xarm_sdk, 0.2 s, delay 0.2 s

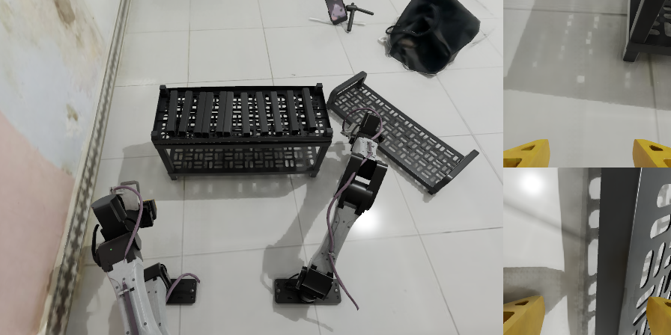R 533 -524 32, 44 -56 -70, 45 -54 71, 59. L 218 286 159, 75 12 -65, 17 -99 1, 47. Camera -117 -35 940, 51 -1 -86, 0 -100 2
right.set_servo_cartesian([533.0, -523.7, 31.9, 134.8, 0.7, 39.2])
right.set_gripper_position(534)
left.set_servo_cartesian([217.6, 286.2, 158.9, 179.3, -49.8, 10.2])
left.set_gripper_position(425)

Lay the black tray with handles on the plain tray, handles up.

right.set_servo_cartesian([542.4, -543.3, 19.0, 136.1, 0.4, 38.5])
right.set_gripper_position(541)
left.set_servo_cartesian([217.5, 286.2, 158.8, 179.3, -49.7, 10.1])
left.set_gripper_position(426)
